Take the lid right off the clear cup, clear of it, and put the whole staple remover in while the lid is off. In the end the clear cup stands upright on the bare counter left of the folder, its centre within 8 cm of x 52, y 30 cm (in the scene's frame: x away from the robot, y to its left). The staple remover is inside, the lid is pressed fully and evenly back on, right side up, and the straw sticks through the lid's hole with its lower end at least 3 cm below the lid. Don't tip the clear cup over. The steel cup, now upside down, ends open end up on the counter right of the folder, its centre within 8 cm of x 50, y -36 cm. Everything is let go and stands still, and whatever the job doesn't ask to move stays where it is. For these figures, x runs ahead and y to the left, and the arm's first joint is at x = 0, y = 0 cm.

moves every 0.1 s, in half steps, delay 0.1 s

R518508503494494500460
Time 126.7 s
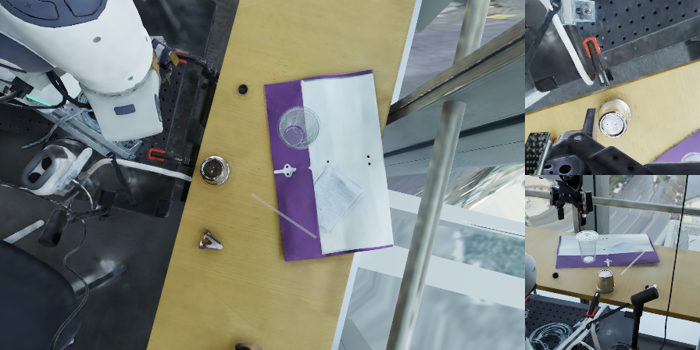C588 R454640284486599502554506584089e355542324

R536516507488486499460
R574530513476474501460
R601542516468464501461
R627552521460458502471
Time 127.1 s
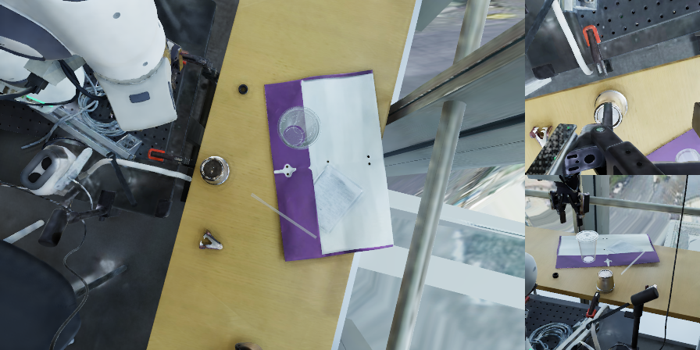C588 R463643286488599489542515589050e362541323

R643558522458456502481
R653560522456454502491
R657562523456454502500
R661562523456452500500
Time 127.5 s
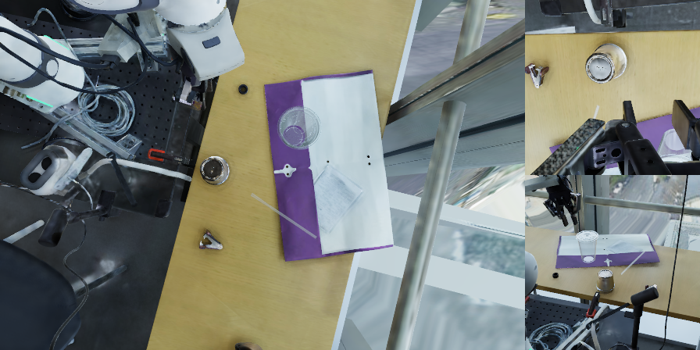C588 R483652289493593463519537591036e378541320

R663562525458452500500
R663562527458452500500
R665560527458454500500
R653556526462458498500
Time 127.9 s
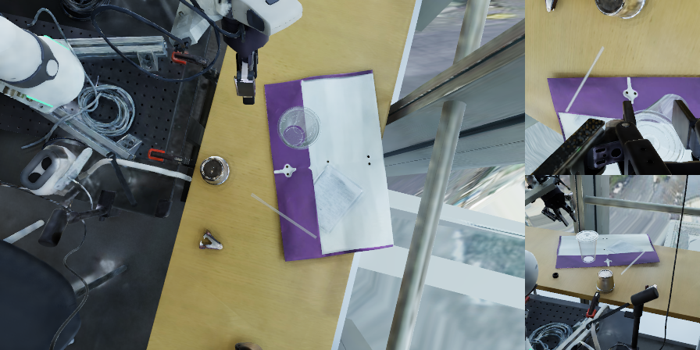C588 R501659293504583445498555583036e396544317

R641552524464462498500
R609538515472474501500
R582524507478482501500
R552508502486492499500
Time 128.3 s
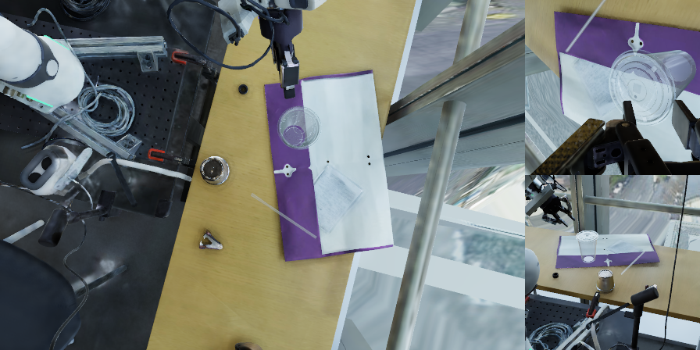C588 R518667297514575436484566573036e411550315

R532498497490498498500
R516490495492500498500
R510488494492502498500
R506488494494502498500
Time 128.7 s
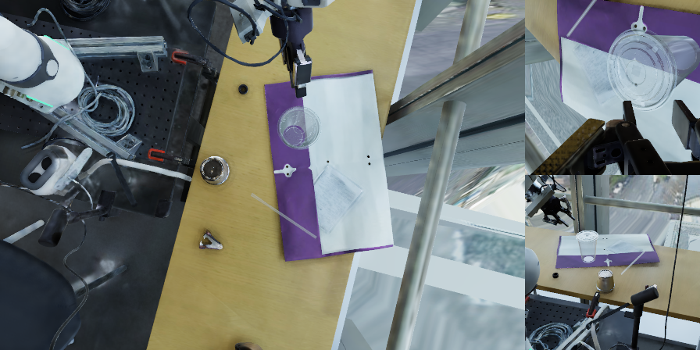C588 R521668297516574434482568571036e415552314

R504490494494502498500
R504492494
R504492494
R504492494
R502492494
R502492494
R502494496
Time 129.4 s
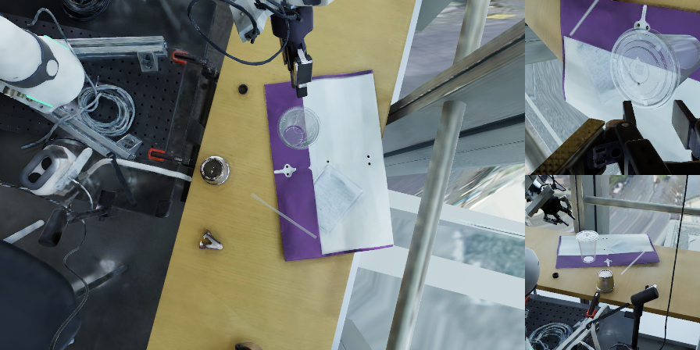C588 R521667297516573434482568571036e415552315

R502494496
R502494496
R504496496
hold
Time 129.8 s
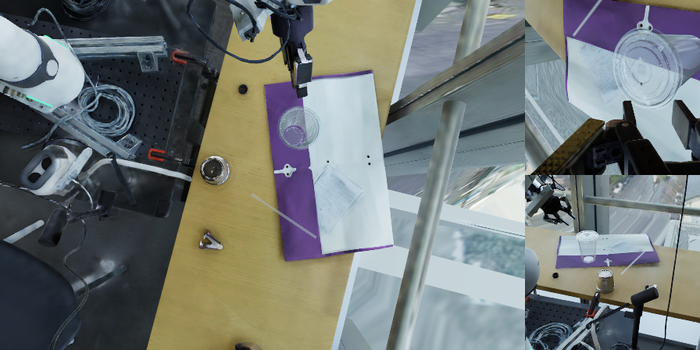C588 R521667296516572433483569570036e415552315

hold
hold
hold
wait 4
R498508502488500498500
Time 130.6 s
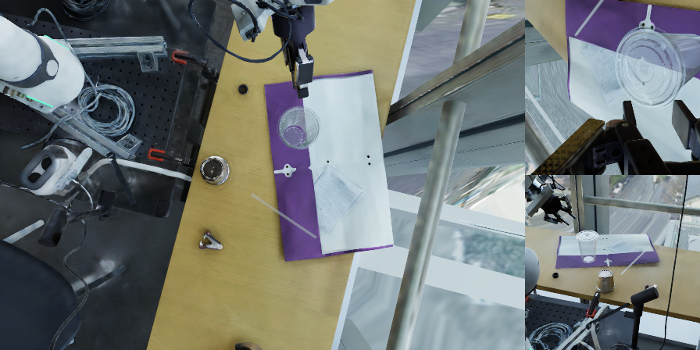C588 R522667296516571432483570569036e417553315

R496516504478500495500
R494530510462500490500
R491542516452500490500
R493548518446500488500
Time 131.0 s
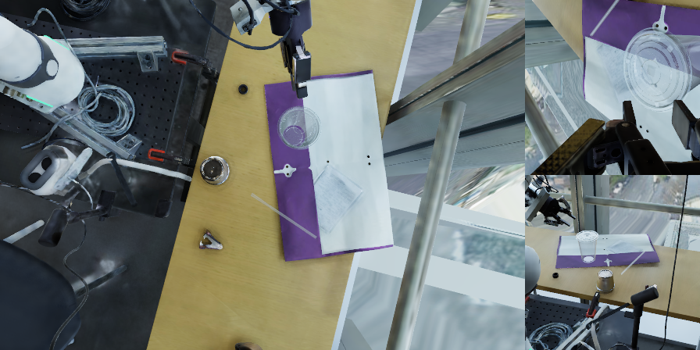C588 R520669297519556419487583554036e422557319

R495550518444500488500
R499550514443500486500
R502552510443502486500
R504556500450502488500
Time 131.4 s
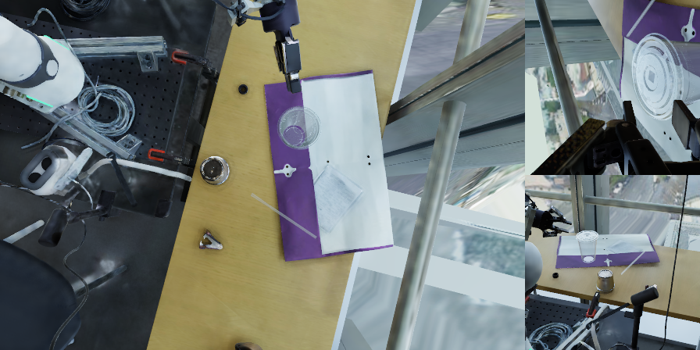C588 R519674299523531408493595530036e431565326

R506560492458502490500
R511554480470502493500
R511544472478502495500
R511528468488502499500
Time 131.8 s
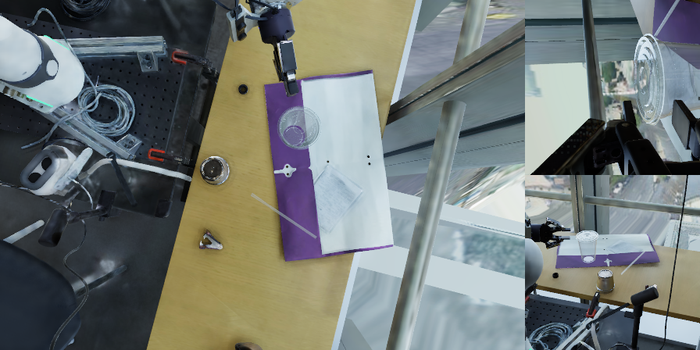C588 R520682298524511404498599510036e439577332

R509516466
R505506472
R503504478
R499506482
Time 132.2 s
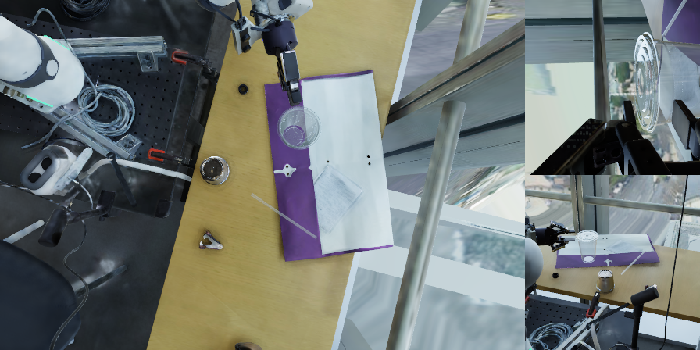C588 R522683294524507403499600507036e442581332

R499508482
R497510486504502504500
R495512488506502504500
R494512490506502504500
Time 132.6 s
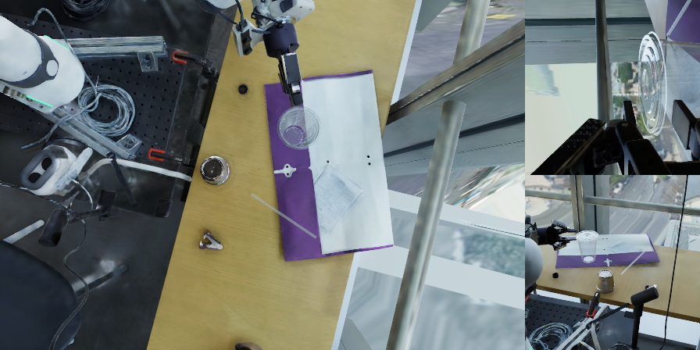C588 R522682293524506403500600506036e442581332

R494512492506502504500
R494512492506502504500
R494512492506502504500
R494514492506502504500
R494514492506502504500
R494514492506502504500
R494514494506502504500
R494514496506500504500
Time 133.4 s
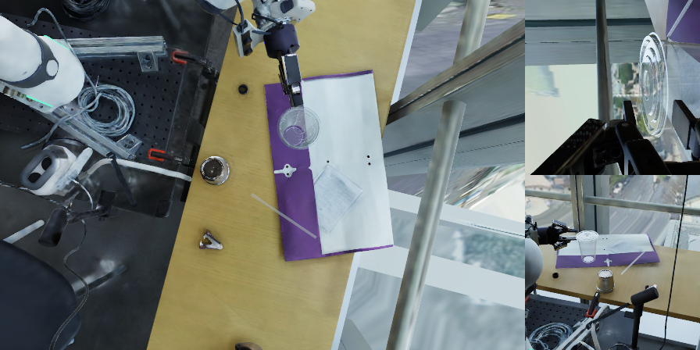C588 R522682292523506403500600506036e442581332

R494512498506500504500
R494512498506500504500
R494512500506500504500
R494512500506500504500
R494510500506500504500
R494510498506500504500
R494510498506500504500
R494510498506500504500
R494510500506500504500
R494510500504500504500
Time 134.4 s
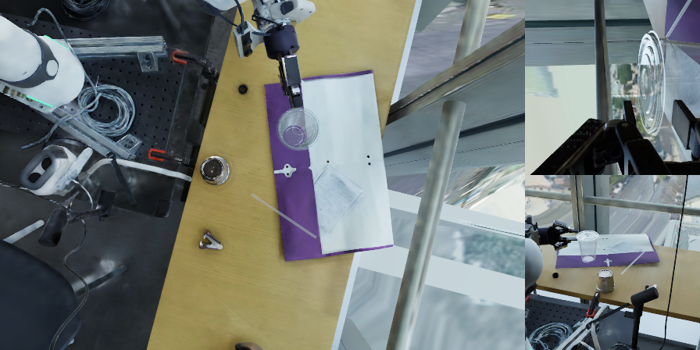C588 R522683292523507403499600507036e442581331

R494508500
R494506500
R494506500
R494506500
R494506500504500504464
R494506500504500504464
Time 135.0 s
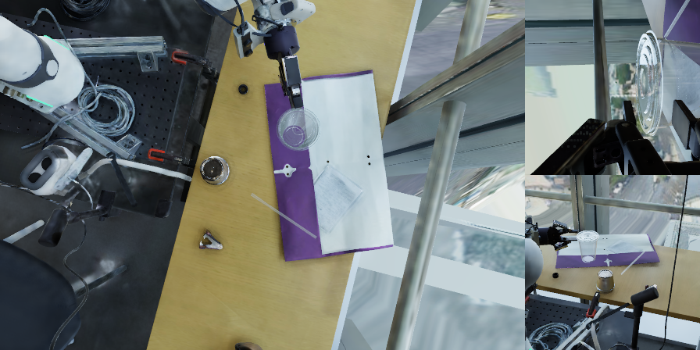C588 R522683292523507403499600507033e442581331

R494506500504500504467
R494504500502500504478
R494502502502500502487
R494502502502500502495
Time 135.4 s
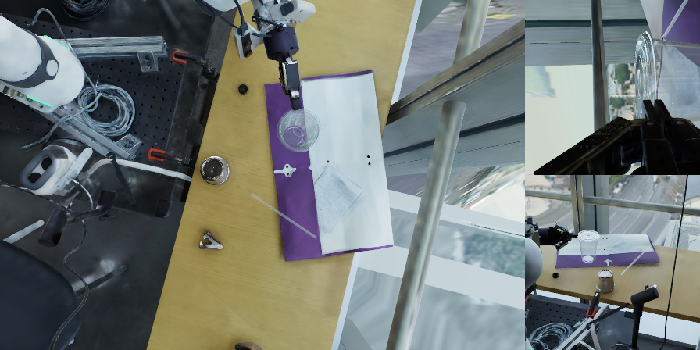C588 R522684291523508403499600508006e442581331

R494502502502500502495
R494502502502500502495
R494502502
R494502502
R494502502
R494502502
R496482500
R496460500
R490430496
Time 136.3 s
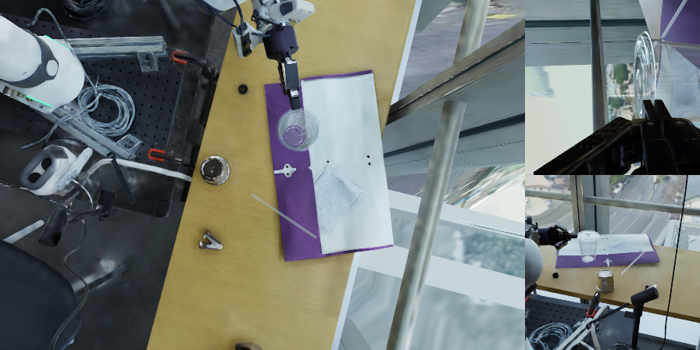C588 R521683292523508403499600508006e441579331

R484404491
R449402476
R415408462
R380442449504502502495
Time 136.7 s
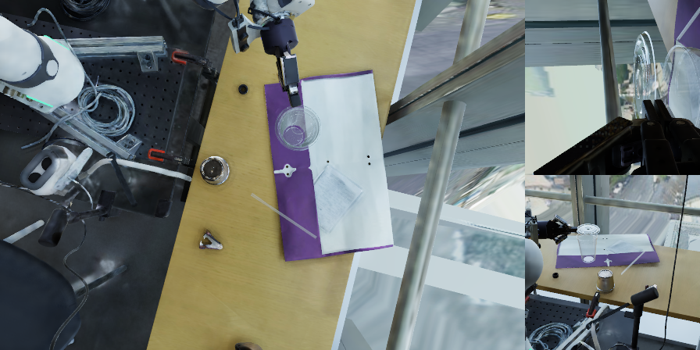C588 R518672290523508403498600508006e436571329

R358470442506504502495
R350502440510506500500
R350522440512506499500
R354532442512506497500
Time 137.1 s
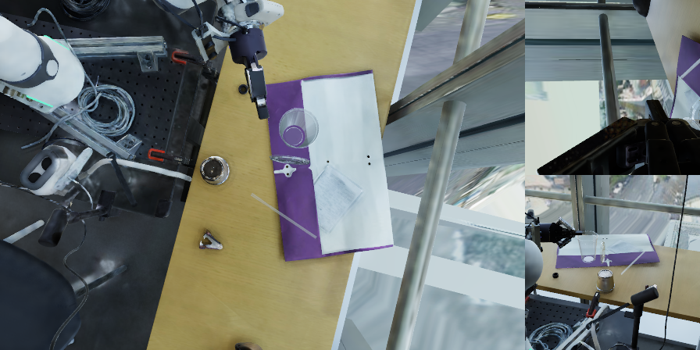C588 R497672281521511403495599511000e428562326

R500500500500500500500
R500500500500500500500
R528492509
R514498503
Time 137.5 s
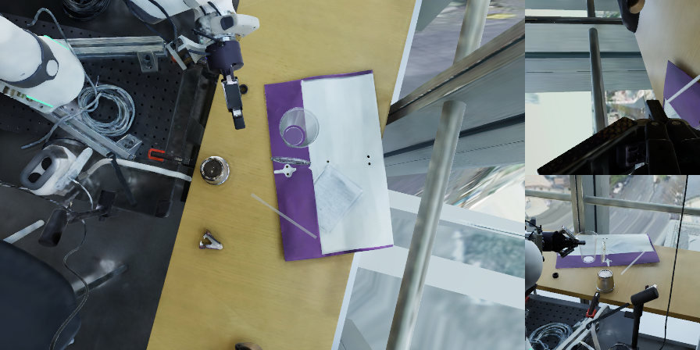C588 R491674279520514403494599513000e425559324

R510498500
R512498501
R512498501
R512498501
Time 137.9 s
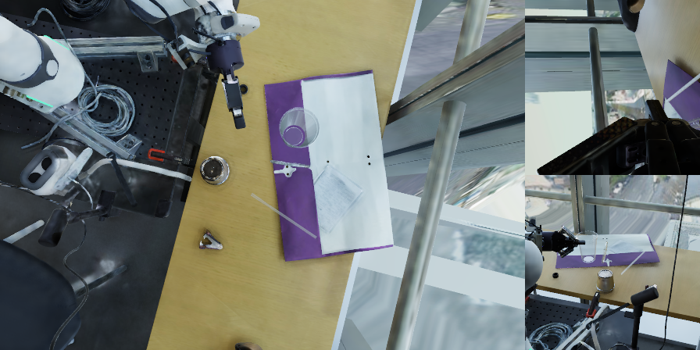C588 R491674279520514403494599513000e425559324

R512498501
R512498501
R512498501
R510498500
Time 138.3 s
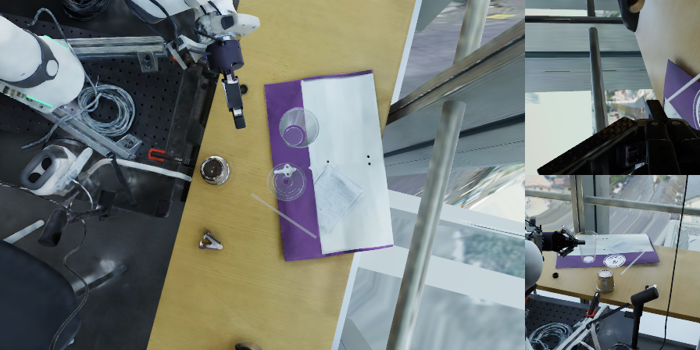C588 R491674279521514403495599513000e425559324

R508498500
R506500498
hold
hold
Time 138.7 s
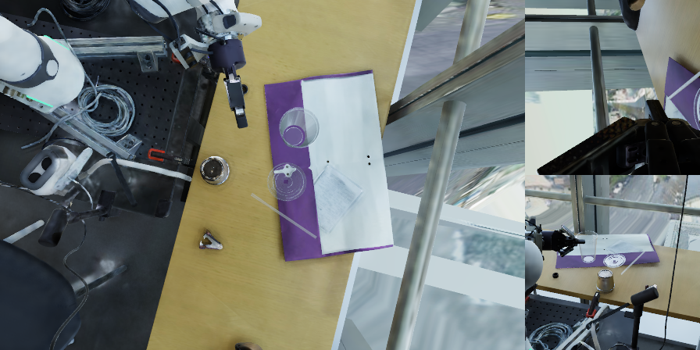C588 R492674279521513403495599512000e425559325

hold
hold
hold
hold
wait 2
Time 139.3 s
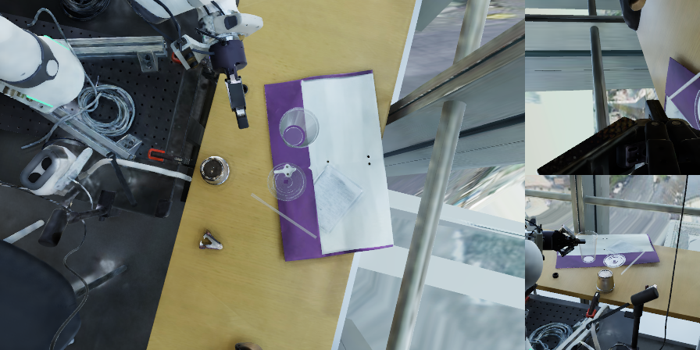C588 R492674279520513403495599512000e426560325

hold
R500502490508506508518
R505504478515514519518
R510506460529524531514
R516506445538530542505
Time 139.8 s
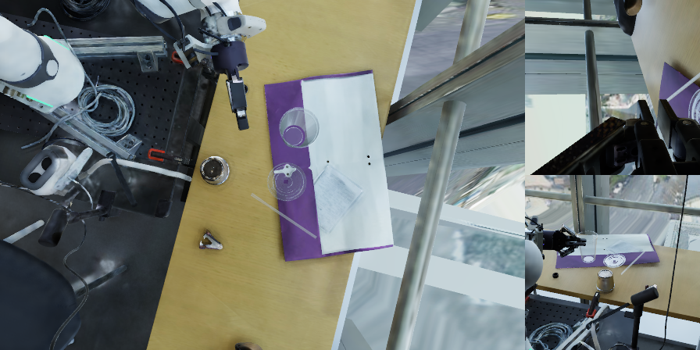C588 R492676278514519403487598517019e425559323

R521502433546534546500
R523500429552534548500
R527500431558530544500
R529500433562526543500
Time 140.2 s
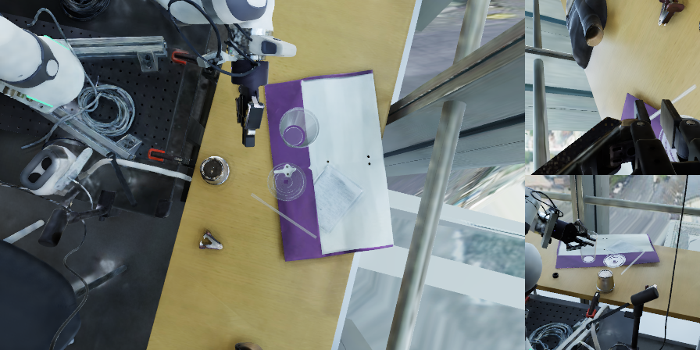C588 R495677268489542410470585543018e425558316

R533500435569522535500
R535500437571518529500
R543506438575512517500
R549512438578508509500
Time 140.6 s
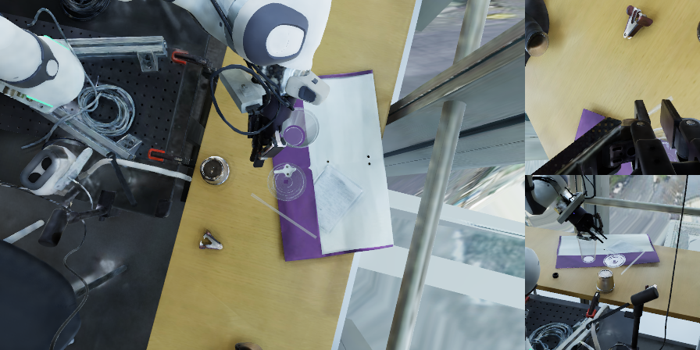C588 R500676257470570435464554576018e424559305

R559524440578502495500
R564534445577500485500
R574558447569494471500
R582580451562490461500
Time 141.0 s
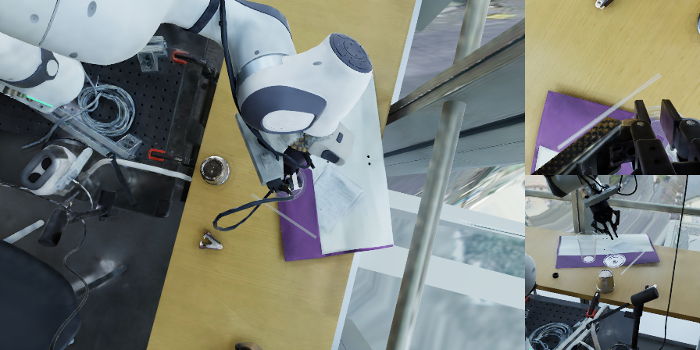C588 R510680247478591466467525591018e423562294

R580598459548488454500
R573608467538488452500
R557590480526492459500
R540570494519494469500
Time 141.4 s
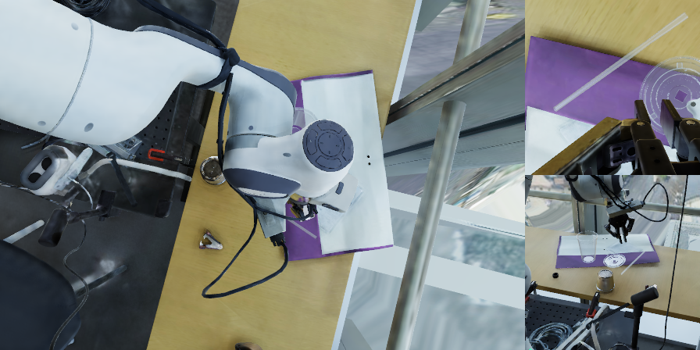C588 R520693240499598482466517592018e424566285

R522540507513496483500
R509516514508498490500
R501502516506500494500
R499496514
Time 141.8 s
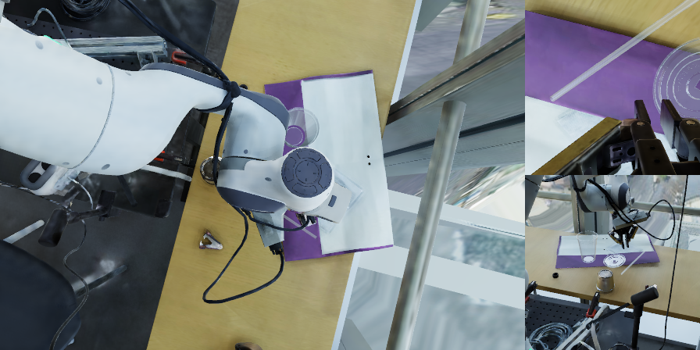C588 R523698240507599485465516592018e425570281

R496498512
R492498510
R492498508
R492498508
R492498510
R492498510
R492498510
R492498510
R492498510
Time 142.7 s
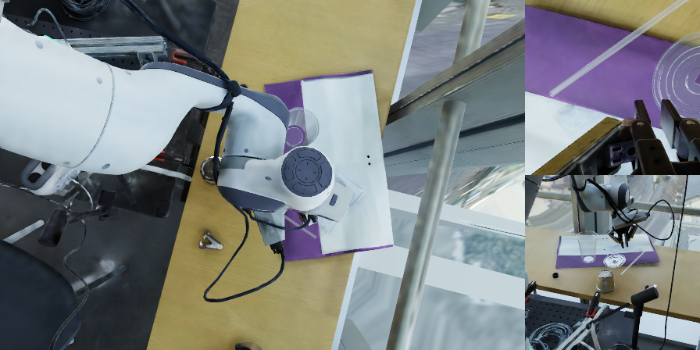C588 R524698240507599486466516593018e425570280

R490500508
R490500506
R492498504
R494496504
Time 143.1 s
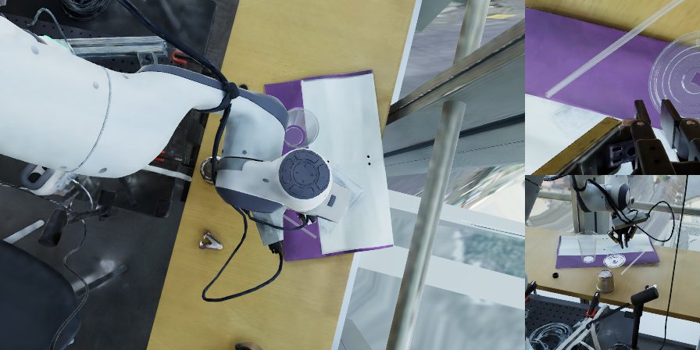C588 R523698241508599487466514593018e424570280

R496496504
R496496504
R496496502
R496496502
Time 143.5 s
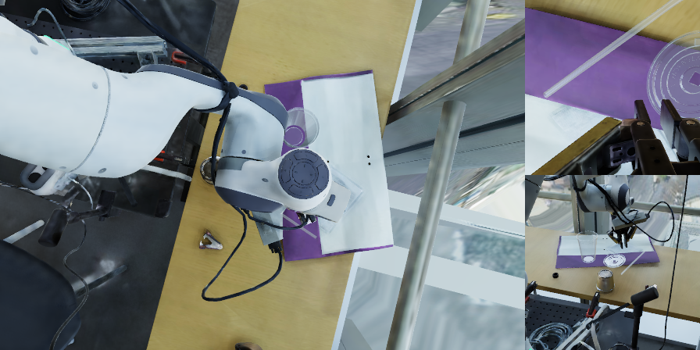C588 R523698241508599488466514593018e424570280

R496496500
R496496500
R496498500
R496498500
hold
R498504500
R498510498
R498512498
R498518496
R500522496
R502522494
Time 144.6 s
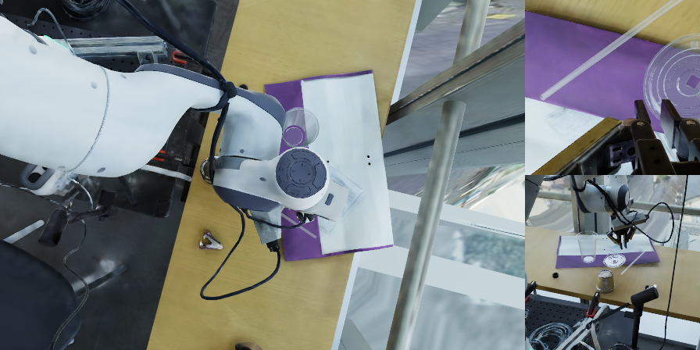C588 R522699242508599488466514593018e424570280

R502526492
R504530490
R504530490
R504532488
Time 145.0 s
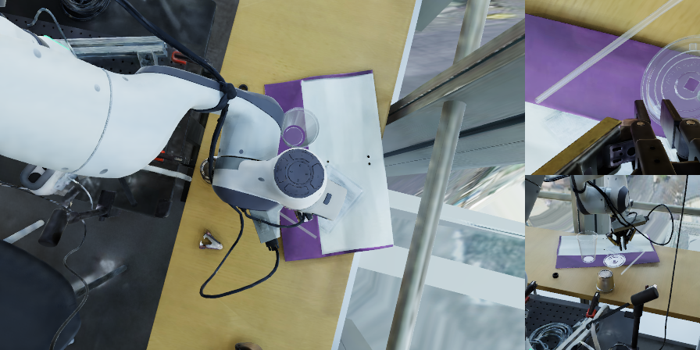C588 R522701242508599489466513593018e424570279

R504532488
R506530488
R506530488
R506530488498500502500
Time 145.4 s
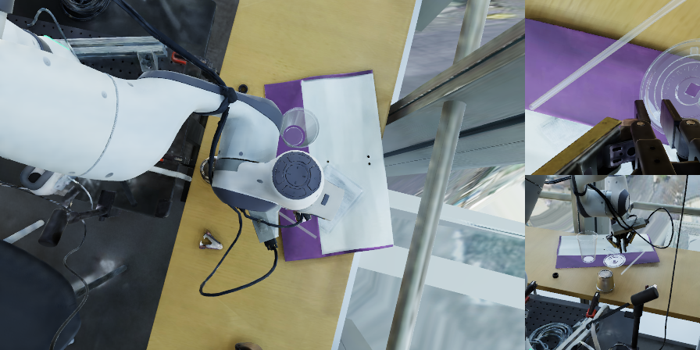C588 R521703242508599489466513593018e425572279

R509530486
R509530486
R511532484
R513530483
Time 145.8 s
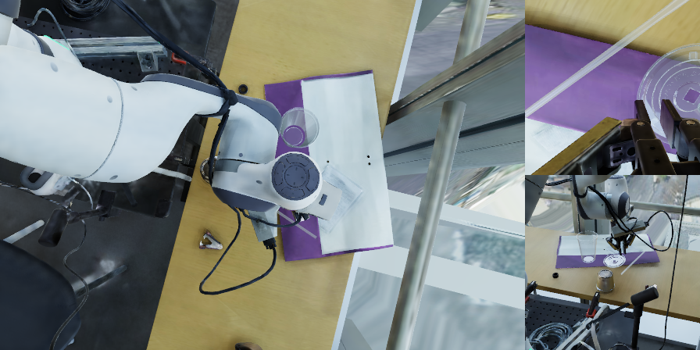C588 R520706243507599490466512593018e425573278

R515532483
R515532483
R515528483
R515526483494498502500
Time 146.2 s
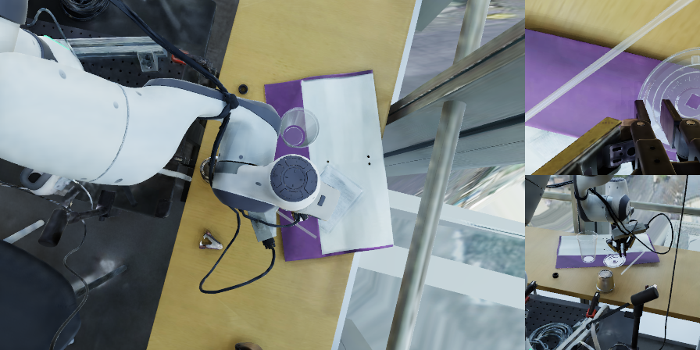C588 R520708242508599491467511594018e426574277

R515526483494498502500
R517526483494498502500
R517526483494498502500
R517528483494498502500
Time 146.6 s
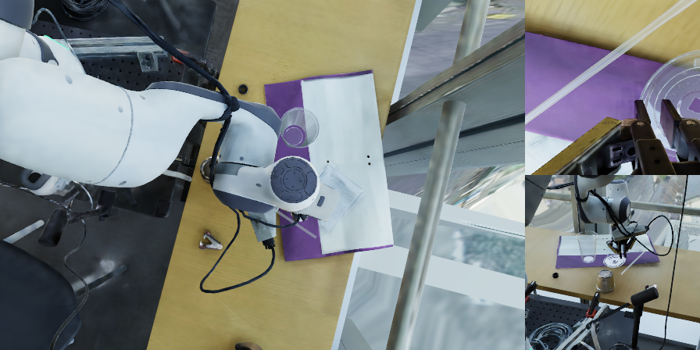C588 R520710242507599491467511594018e427575277

R517528483494498502500
R517528483494498502500
R515530483494498502500
R515530485494498502500
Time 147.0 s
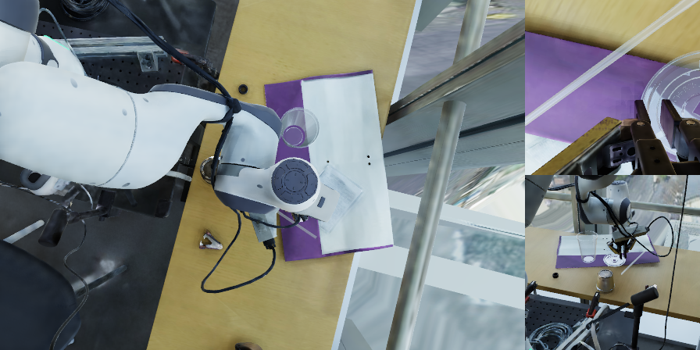C588 R521711242507599491467511594018e427576277

R513528485494498502500
R513528485494498502500
R513528485494498502500
R513528485494498502500
R513528485494498502500
R500500500500500500500
R500500500
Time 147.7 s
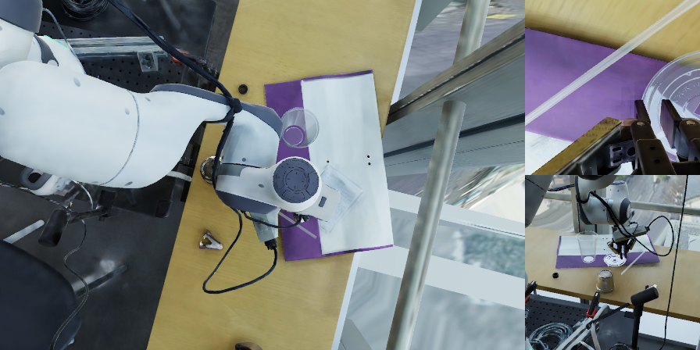C588 R521711241507599490466512593018e428576277

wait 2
R500496498500500500505
R502494494500500500505
R502494490
R505496486
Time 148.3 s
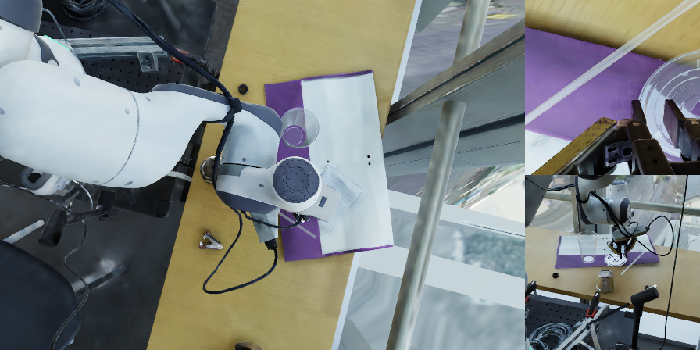C588 R521711241507599490466512593023e427576277

R505500486
R504504490
R506510494
R506512496
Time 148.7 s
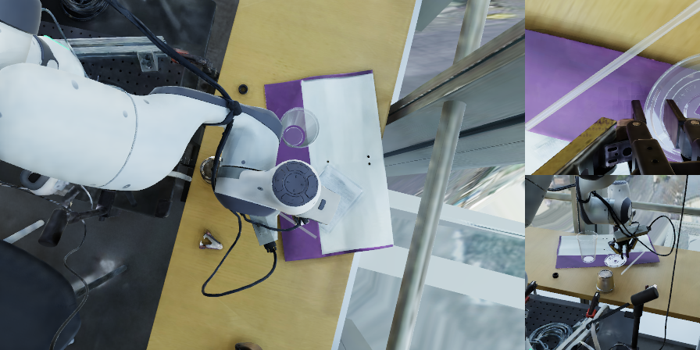C588 R521711240507599490466512593023e427576276

R508516496
R500500500
R500500500
hold
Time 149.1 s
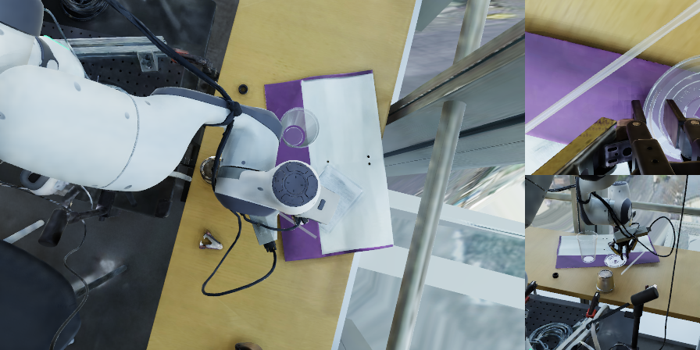C588 R521711240507599490466512593023e427577276

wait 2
R500502500
R500502500500500500477
R500502500500500500477
R500502500500500500481
R498504502500500502491
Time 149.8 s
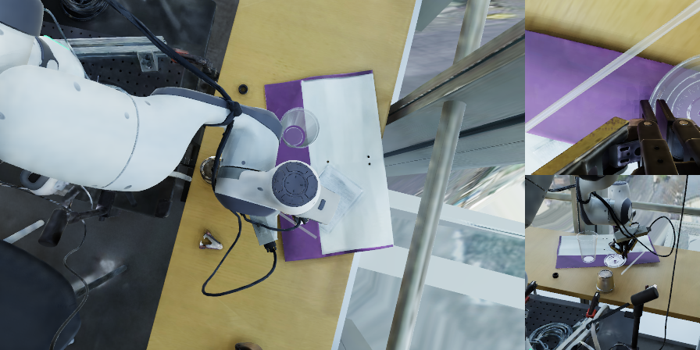C588 R521711240508599490466512593003e427577276

R498504502
R498504502
R498504502
R498504502
R498504502
R498504502
hold
R498494500
R498484500
R498474500
R498466500
R498460500
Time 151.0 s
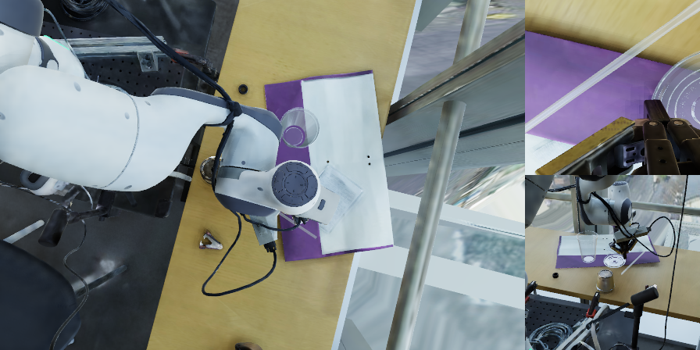C588 R521711240507599490466512593003e427576276

R498454500
R496460500
R494466500
R494474500
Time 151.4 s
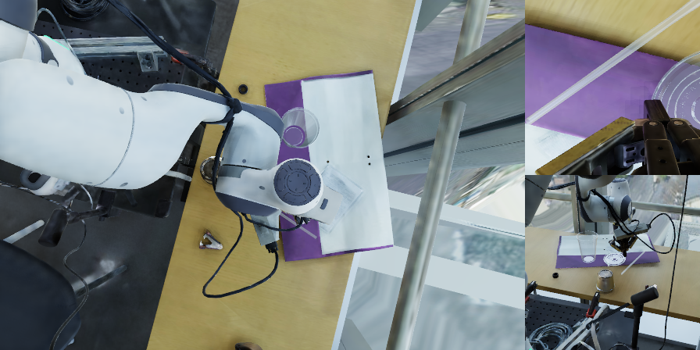C588 R522708240507599489466513593003e427575277

R492478502
R492480502
R492480502
R492480502
R494480502
R494480502
R494484502
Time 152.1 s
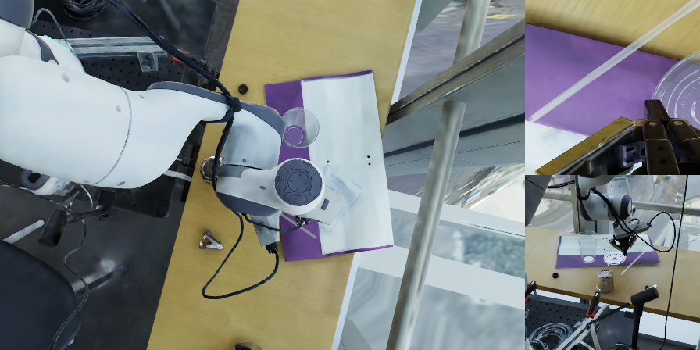C588 R522707240507599489466512593003e426574277

R494490502
R494494502
R494494502
R496494502
R496494502
R496494504
R496494504
R496494502
R496494502
R496492502
R496492502
R496492502
R496494502
R496494502
R496494502
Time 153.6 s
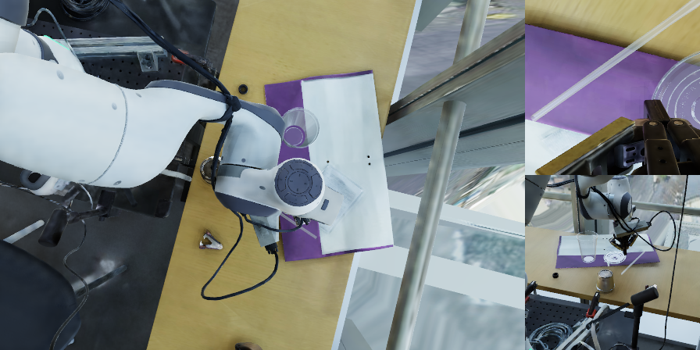C588 R521706240507599489466512593003e426574277

R498494502
R498496502
R498496502
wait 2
R490480502502504500498
R480464503502506500498
R466438503502510502498
R454418506502514502498
